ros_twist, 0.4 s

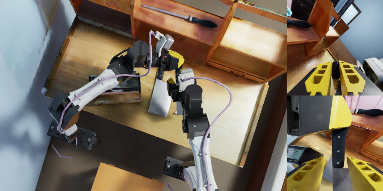R 326 -104 287, 70 45 -56, 50 -86 -7, 50. L 388 -86 334, 37 -91 -17, -60 -37 71, 15. Camera 12 -63 1507, 17 5 -98, 31 -95 0

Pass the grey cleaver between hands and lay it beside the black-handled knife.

right_twist: {linear: {x: 0.000, y: 0.001, z: -0.002}, angular: {x: 0.00, y: 0.00, z: 0.00}}
right_gripper: {position: 0.050}
left_twist: {linear: {x: 0.000, y: 0.000, z: 0.000}, angular: {x: 0.00, y: 0.00, z: 0.00}}
left_gripper: {position: 0.000}
